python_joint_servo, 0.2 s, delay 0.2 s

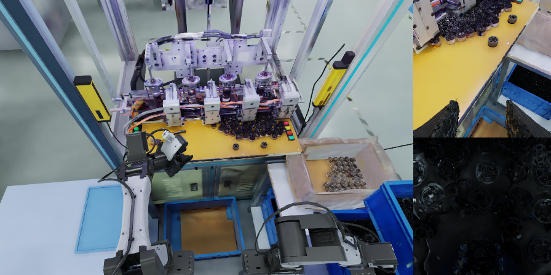R joints -91 76 25 -4 -2 -1, -3 -488 124, 2 -58 -81, -100 -1 -2, 23. L joints 10 68 57 -39 53 43, 304 105 338, 51 -73 -47, -82 -58 1, 39. Camera -96 46 1015, 57 -1 -82, -2 -100 0
right.servo_j([-1.597, 1.319, 0.443, -0.071, -0.039, -0.019])
right.gripper.move(0.023)
left.servo_j([0.175, 1.194, 1.002, -0.689, 0.932, 0.756])
left.gripper.move(0.039)

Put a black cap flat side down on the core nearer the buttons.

right.servo_j([-1.529, 0.990, 0.645, -0.580, -0.039, -0.043])
right.gripper.move(0.019)
